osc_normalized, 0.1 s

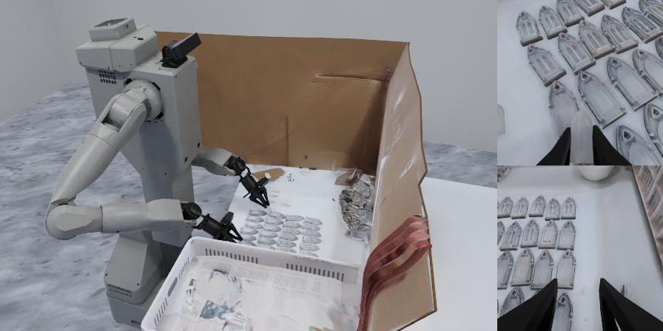R 439 -262 125, 86 12 -50, 8 -99 -9, 36. L 445 61 58, 74 -24 -63, -37 -93 -8, 18. Camera 887 -1392 1306, -28 78 -56, 94 34 0

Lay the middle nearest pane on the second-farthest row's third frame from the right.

[0.000, 0.000, 0.000, 0.000, 0.000, 0.000, 0.17, 0.027, -0.033, -0.007, 0.003, 0.017, 0.014, 0.71]
